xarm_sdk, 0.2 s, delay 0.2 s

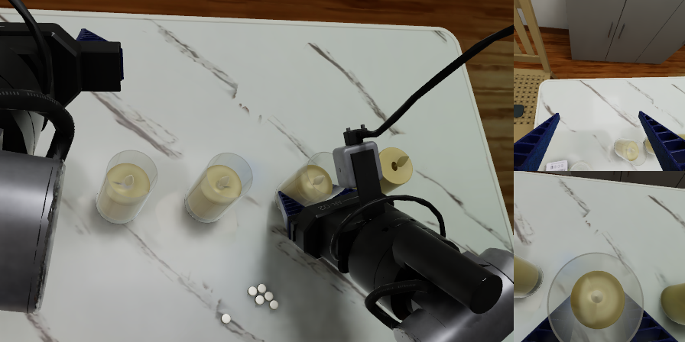R 365 -123 26, 68 19 -71, 26 -97 0, 51. L 427 205 244, 74 -15 -65, -4 -98 18, 103. Camera 151 199 716, 31 -34 -89, -11 -94 32
right.set_servo_cartesian([365.0, -123.0, 26.3, -179.9, -44.9, 15.1])
right.set_gripper_position(417)
left.set_servo_cartesian([427.4, 204.7, 244.3, 164.5, -47.4, 9.1])
left.set_gripper_position(850)

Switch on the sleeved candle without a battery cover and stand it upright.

right.set_servo_cartesian([364.7, -122.2, 43.8, -177.1, -44.4, 12.7])
right.set_gripper_position(70)
left.set_servo_cartesian([420.4, 181.8, 247.6, 152.5, -37.1, 22.8])
